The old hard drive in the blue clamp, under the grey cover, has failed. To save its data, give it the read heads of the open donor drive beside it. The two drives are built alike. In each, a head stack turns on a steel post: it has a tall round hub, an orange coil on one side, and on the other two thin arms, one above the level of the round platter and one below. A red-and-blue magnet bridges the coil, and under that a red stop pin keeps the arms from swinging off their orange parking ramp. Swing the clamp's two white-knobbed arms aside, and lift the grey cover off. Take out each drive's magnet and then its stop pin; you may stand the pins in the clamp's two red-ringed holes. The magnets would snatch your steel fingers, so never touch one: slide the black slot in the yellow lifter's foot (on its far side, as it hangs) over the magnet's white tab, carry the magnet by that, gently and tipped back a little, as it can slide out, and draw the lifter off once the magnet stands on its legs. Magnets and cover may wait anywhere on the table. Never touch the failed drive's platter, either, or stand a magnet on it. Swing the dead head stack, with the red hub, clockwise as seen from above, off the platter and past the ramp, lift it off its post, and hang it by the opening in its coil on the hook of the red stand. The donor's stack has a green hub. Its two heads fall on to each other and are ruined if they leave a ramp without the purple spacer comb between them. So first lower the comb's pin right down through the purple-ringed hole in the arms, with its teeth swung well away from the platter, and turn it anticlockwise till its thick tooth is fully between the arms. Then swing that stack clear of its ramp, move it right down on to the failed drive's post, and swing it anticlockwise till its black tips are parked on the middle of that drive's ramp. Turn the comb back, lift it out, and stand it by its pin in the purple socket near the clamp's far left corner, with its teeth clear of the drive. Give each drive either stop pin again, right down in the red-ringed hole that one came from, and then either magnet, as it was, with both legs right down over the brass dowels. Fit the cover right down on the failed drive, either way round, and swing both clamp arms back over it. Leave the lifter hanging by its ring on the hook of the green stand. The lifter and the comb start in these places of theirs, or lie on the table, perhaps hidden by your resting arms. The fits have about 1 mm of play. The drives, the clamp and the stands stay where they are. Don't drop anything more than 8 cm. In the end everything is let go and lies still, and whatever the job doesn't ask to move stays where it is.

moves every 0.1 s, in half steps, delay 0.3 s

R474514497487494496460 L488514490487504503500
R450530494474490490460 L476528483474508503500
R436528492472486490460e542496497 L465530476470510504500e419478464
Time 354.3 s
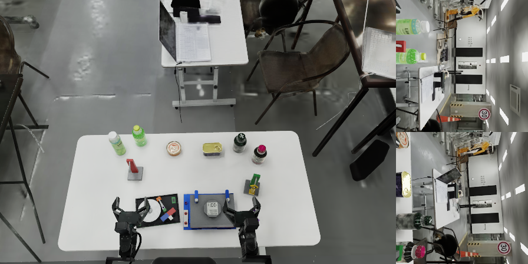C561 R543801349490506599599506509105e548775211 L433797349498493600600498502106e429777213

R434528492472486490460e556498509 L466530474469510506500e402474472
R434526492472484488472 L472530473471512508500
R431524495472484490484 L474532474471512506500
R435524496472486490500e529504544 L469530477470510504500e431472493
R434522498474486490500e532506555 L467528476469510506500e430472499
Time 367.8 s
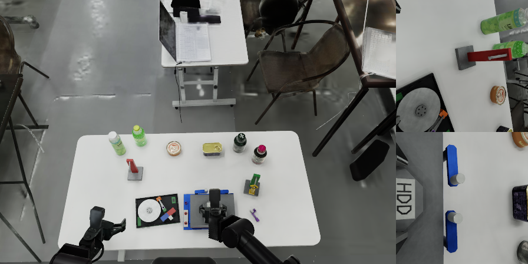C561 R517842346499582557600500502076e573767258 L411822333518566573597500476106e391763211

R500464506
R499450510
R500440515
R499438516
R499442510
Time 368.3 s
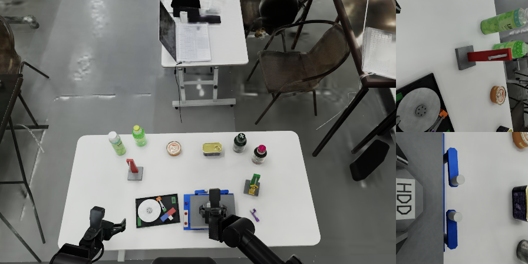C561 R517838345499583556600500502076e575766258 L411822333518566573597500476106e391763211

R501444504
R501444502
R500442506
R533428509
R566414510
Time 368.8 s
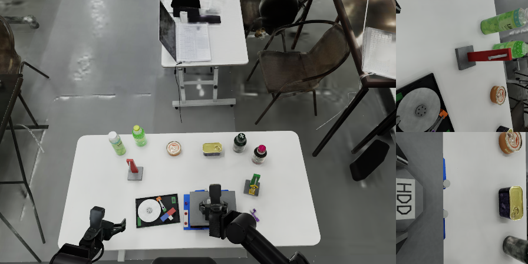C561 R517826345499583556600500502076e579764258 L411822333518566573597500476106e391763211

R589408515
R586408512e558460487
R588412512e556458487
R588416512
R583438515
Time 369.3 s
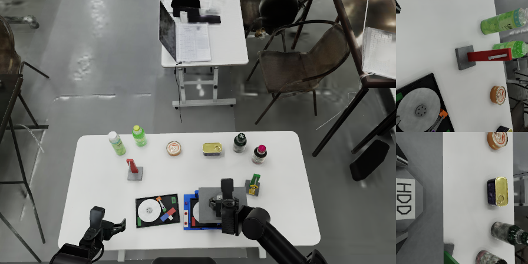C561 R529809345498583555600500503076e589757257 L411822333518566573597500476106e391763211

R576454519
R568466517
R571476520
R575484523
R578490524
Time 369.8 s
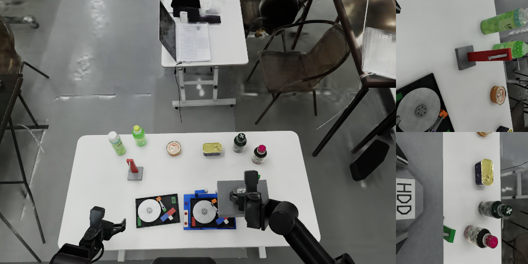C561 R548795347498583556600501503076e601746254 L411822333518566573597500476106e391763211

R551492517
R551492517
R559492521
R582490527
R553488519
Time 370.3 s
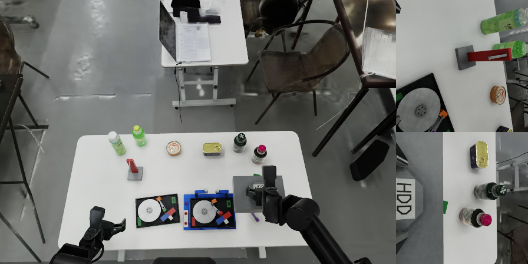C561 R563794351498583556600501503076e607739252 L411822333518566573597500476106e391763211

R551490519
R558492523
R580490527
R553486519
R551490519
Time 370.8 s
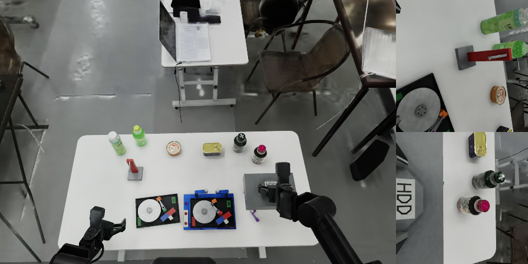C561 R576794354498583556600501503076e610735251 L411822333518566573597500476106e391763211

R560494523
R576496526
R565512527
R557530527
R538528521
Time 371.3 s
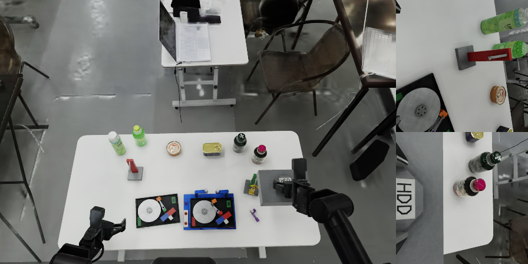C561 R592795359498583556600501503076e611731251 L411822333518566573597500476106e391763211

R524536519
R518550524
R515562519
R513562520
R512562522
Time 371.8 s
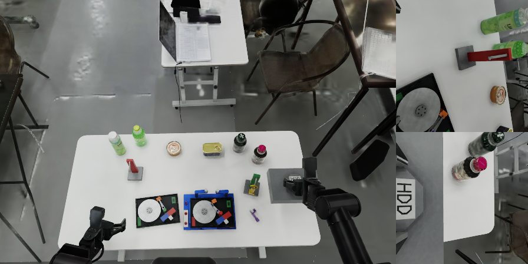C561 R603804363499583556600500502076e609733254 L411822333518566573597500476106e391763211

R510564522
R506536514
R508536515
R512548522e466530526
R509560519
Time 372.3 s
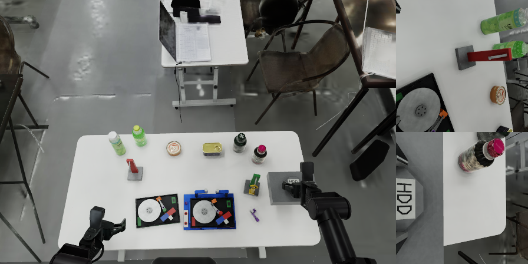C561 R607821366499583556600500502076e603740260 L411822333518566573597500476106e391763211

R501536517
R505526518
R507524519
R504526514
R504518514
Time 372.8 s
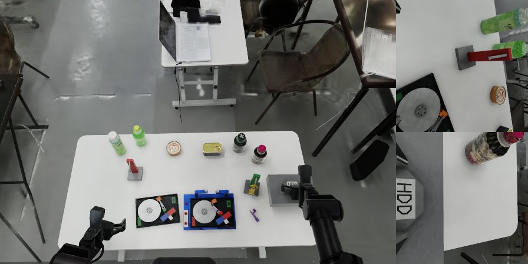C561 R609833369499583556600500502076e596746265 L411822333518566573597500476106e391763211

R504512514
R503508513
R503506513
R503506513
R503506513
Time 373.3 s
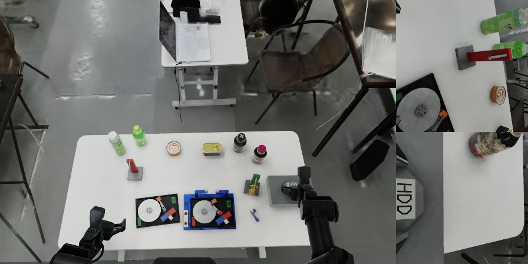C561 R610841370499583556600500502076e590748270 L411822333518566573597500476106e391763211

R503504513
R501498513
R499494510
R499492510
R500492508
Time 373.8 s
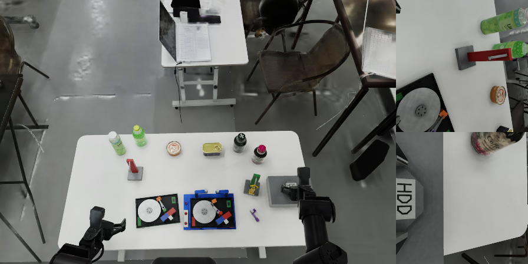C561 R611844371499583556600500502076e586749274 L411822333518566573597500476106e391763211

R500492508
R500492508
R502494507
R501494504
hold
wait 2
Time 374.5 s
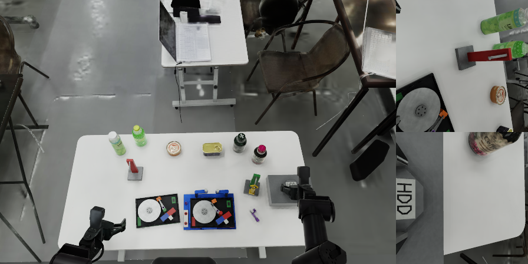C561 R611843372499582557600500502076e586748275 L411822333518566573597500476106e391763211

hold
R501508498
R500512500
R498514501
R497508503
R497506503
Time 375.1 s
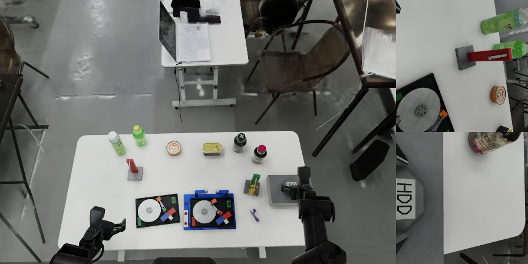C561 R611844371499582557600500502076e585748275 L411822333518566573597500476106e391763211

R499506504
R497504503
R496502499
R494502498
R496502499
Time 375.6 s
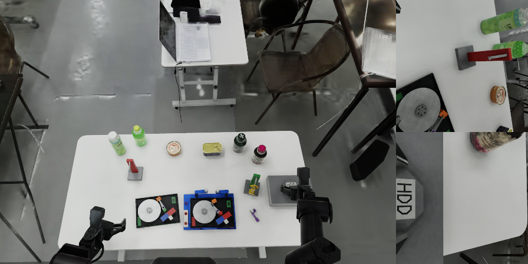C561 R612846372499582557600500501076e581748278 L411822333518566573597500476106e391763211

R498502499
R496502499
R496502499
R499502498
hold
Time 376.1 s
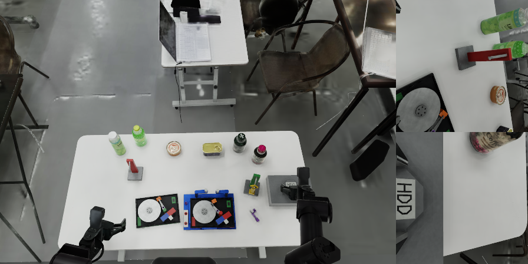C561 R611846372499582557600500502076e581748279 L411822333518566573597500476106e391763211

hold
R499502498500500500518
R501502498500500500518
R500502500500500500515
R501500502501500498505
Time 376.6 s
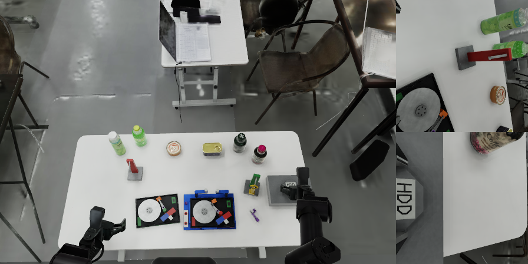C561 R611846372499582557600500502076e581748278 L411822333518566573597500476106e391763211

R499498504
hold
hold
hold
hold
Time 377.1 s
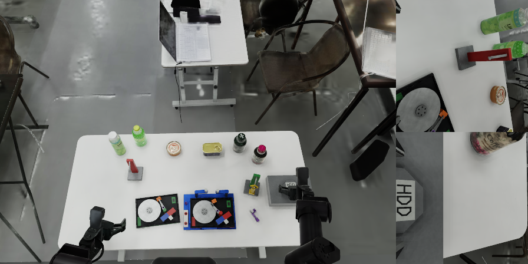C561 R611846372499582557600500502092e582749277 L411822333518566573597500476106e391763211

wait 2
R502478499
R502456501
R486440477504504501460
R475458470504504501460
R464456444504504499460
R446464449506510500478
R436476455508508500489
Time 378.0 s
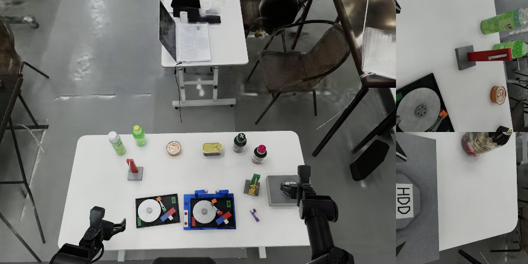C561 R610838370501581558600499499073e592748267 L411822333518566573597500476106e391763211

R434494463506506502500
R434498469504506501500
R430498476506508502500
R421500478508508502500
R445502482503504503500
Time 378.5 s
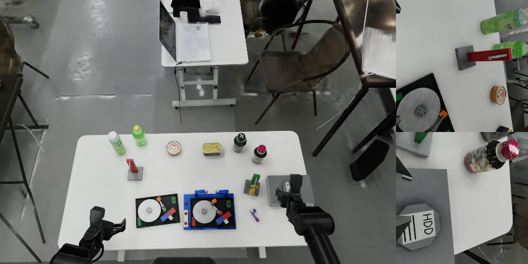C561 R597831360507578562600498491041e600750250 L411822333518566573597500476106e391763211

R444504486503504503500
R438498491506508502500e469534483
R420502490505508504500
R448502492503504503500
R458498501504502501500
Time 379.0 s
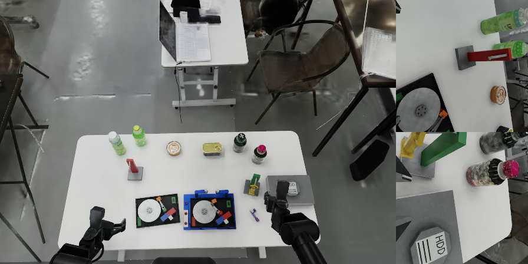C561 R583830356512575565599498484041e597755245 L411822333518566573597500476106e391763211

R461498506504504499500
R452500507503504503500
R462498508
R471496508502502501500
R476496506
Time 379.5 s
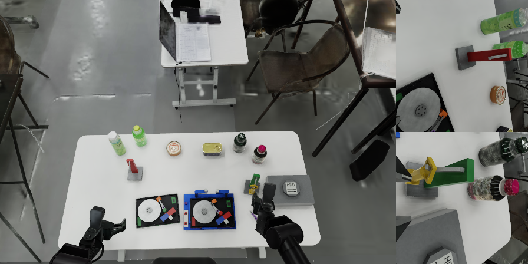C561 R571831355515573567598499479041e591761243 L411822333518566573597500476106e391763211

R476496506504502501500
R479496507
R478498504
R481498503
R484496504
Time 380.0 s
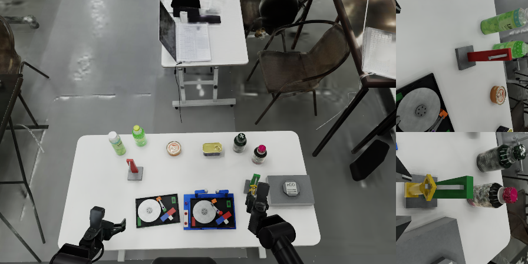C561 R566831356517572568597499477041e587763244 L411822333518566573597500476106e391763211

R491496504
R495498503
R495498503
R495498503
R495498503
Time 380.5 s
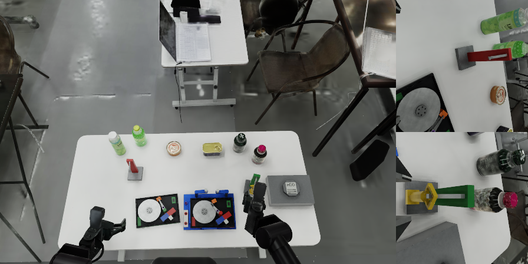C561 R563831357517572568597499477041e586764244 L411822333518566573597500476106e391763211

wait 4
R503512513502502501500
R505526526
R506530531
R506524529
R507514519
R506512514
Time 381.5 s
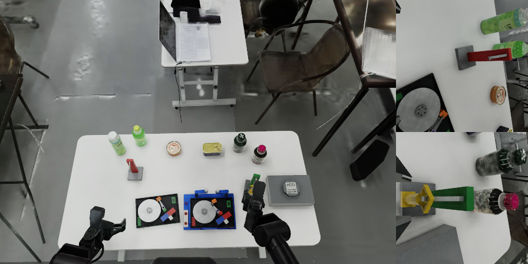C561 R563834360516571568597500477041e583765247 L411822333518566573597500476106e391763211

R504512514
R504512514
R505510512
R504506509
R504506509
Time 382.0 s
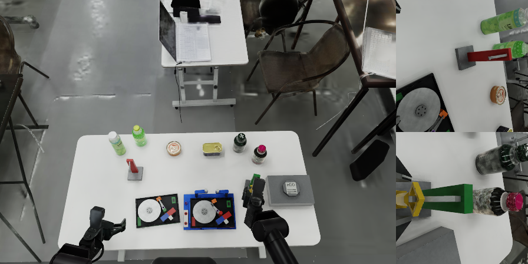C561 R564838364517571568597500476041e580766251 L411822333518566573597500476106e391763211

R504508509
R504510509
R502506507500500500460
R501500502500500500460
R502498501501500498472
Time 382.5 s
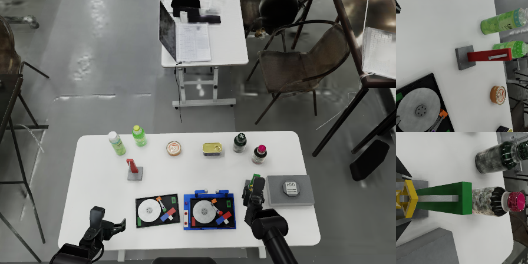C561 R565840366517571568597500476041e579766253 L411822333518566573597500476106e391763211

R502500499500500500486
R502500501500500500486
R502500501500500500486
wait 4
R502498494
R501494490
R499496489
R499496489
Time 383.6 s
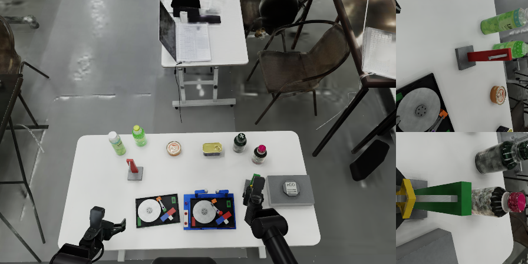C561 R565841367517571568597500477016e578766254 L411822333518566573597500476106e391763211

R500496485498500499490
R499498487
R499496489
R499494489
R500494492
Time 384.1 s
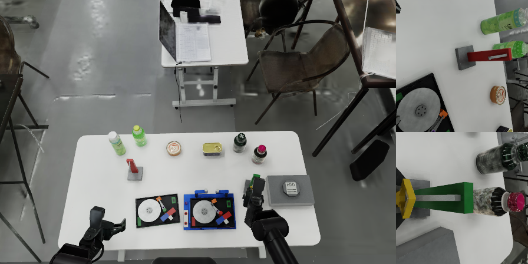C561 R565839365517571568597500477016e580766252 L411822333518566573597500476106e391763211

R498496491
R497496487
R496498484
R498498485
R498498491
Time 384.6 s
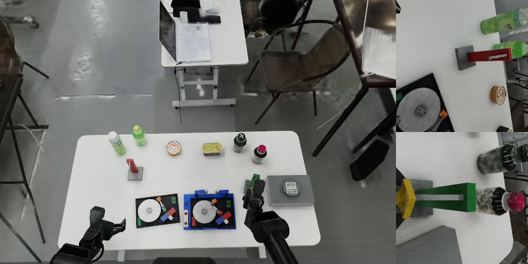C561 R564838363517571568597499477016e581766250 L411822333518566573597500476106e391763211

R501500496
hold
hold
hold
R498498491
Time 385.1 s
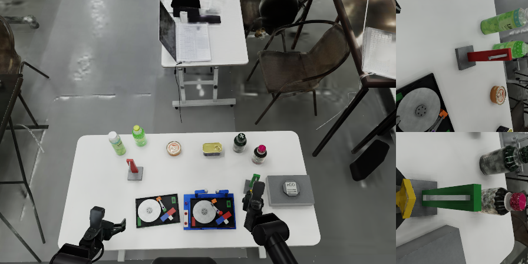C561 R564838360517571568597499477016e582766248 L411822333518566573597500476106e391763211

R496498484
R469494479499492502490
R442486477499484502490
R428482475500480500490
R451488482498486499490
R451490482498484499490
R441486481500482500490
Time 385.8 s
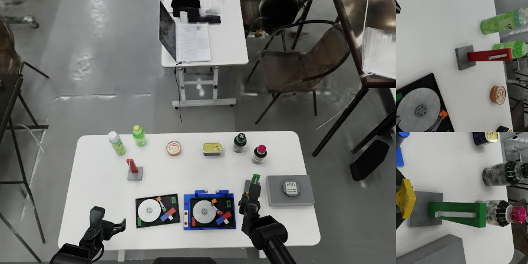C561 R556835356512571569599500483016e583766245 L411822333518566573597500476106e391763211

R427482477502478501490
R451490484500484500490
R451494482501486498490
R437492480501482498490
R424490476500478500490
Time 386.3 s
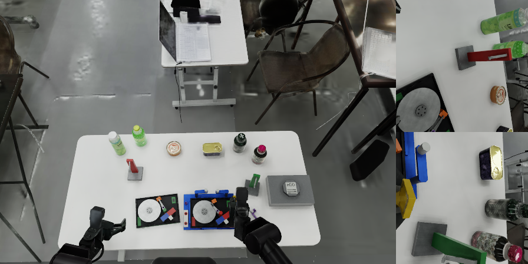C561 R542832352501572570600500498016e584765244 L411822333518566573597500476106e391763211

R447492487500484500490
R447496487500486500490
R436498482500482500490e483510501
R420498475499478502490
R445498482499486502490
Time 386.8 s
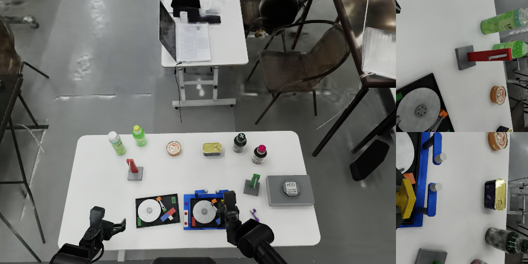C561 R529830348492572569599499512016e583766245 L411822333518566573597500476106e391763211

R447500483502484501490
R436498482502480501490
R422500476500478500490
R447498487500486500490
R447504487500486500490
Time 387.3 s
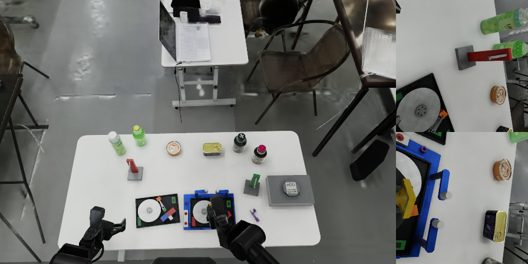C561 R515831343482572567596499527016e580767246 L411822333518566573597500476106e391763211

R438512483500482500490
R424516474500478500490
R452510484500486500490
R454516485500486500490
R444524484501482498490
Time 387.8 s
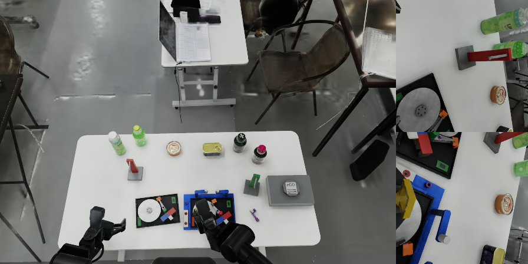C561 R499832338471571564591500542016e576769249 L411822333518566573597500476106e391763211

R429528478500478500490
R452518486500486500490
R462518489500488500490e476508504
R460518489502488501490
R459520484500488500490
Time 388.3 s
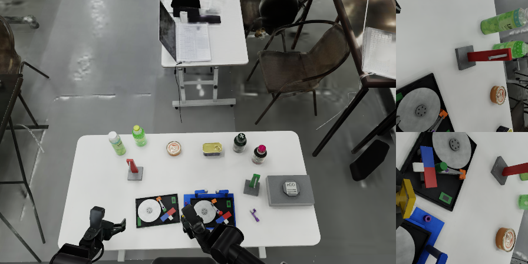C561 R486837334462572559584500555016e571770252 L411822333518566573597500476106e391763211

R465516486498490499490
R473510494500492500490
R478508496502494501490
R483508495500494500490
R483506495
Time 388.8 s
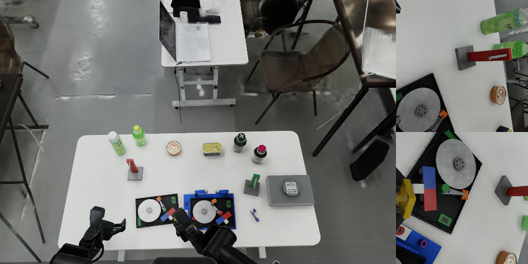C561 R477841331457571555578500562016e566771254 L411822333518566573597500476106e391763211

R487504503
R488504507
R488502511
R491500510
R495498505
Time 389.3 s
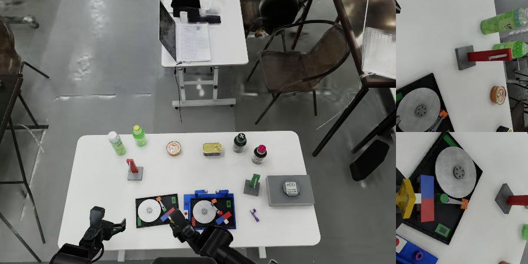C561 R474843331455572553576500565016e563772255 L411822333518566573597500476106e391763211

R498498501
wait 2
R495500503
R492500506502498499490
R490500507
R489500509
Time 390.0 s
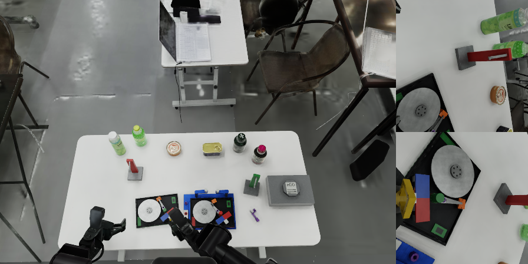C561 R472843332455571553576500565016e561772256 L411822333518566573597500476106e391763211

R488500511
R490500512
R490498512
R490500512
R490500512e495494519
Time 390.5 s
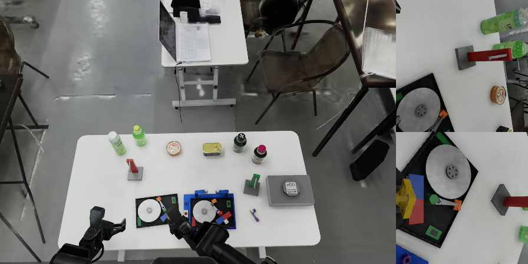C561 R470843334455571554576499565016e559772258 L411822333518566573597500476106e391763211

R494500507e499494516
R499500504
hold
hold
hold
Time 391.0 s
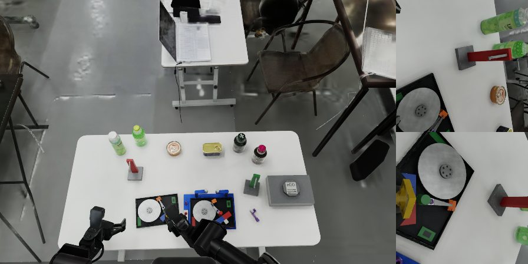C561 R468843336455571554576499565016e558771261 L411822333518566573597500476106e391763211

hold
R501500496
R500498494499500502490
R501494490503500505490
R501492490505500505490
R501492490505500505490
R500486492505500505490
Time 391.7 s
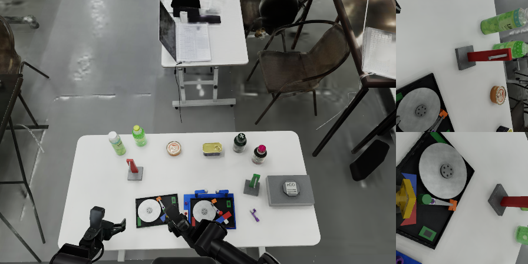C561 R468843336454570554576499565016e558771260 L411822333518566573597500476106e391763211

R502478492510500509490
R504470495513500512490
R503472497509498507490
R501470504
R495464480502508501490
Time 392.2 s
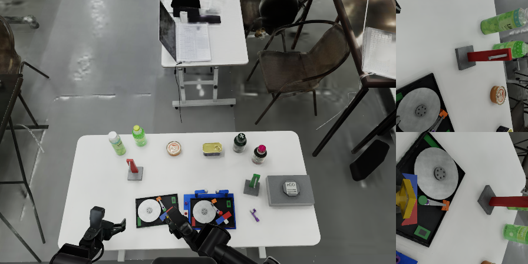C561 R469838335450563559576500565016e562771257 L411822333518566573597500476106e391763211

R495464453502520501490
R490482447498514501490
R491494443496514501490
R495494438498520499490
R488500447498512501490
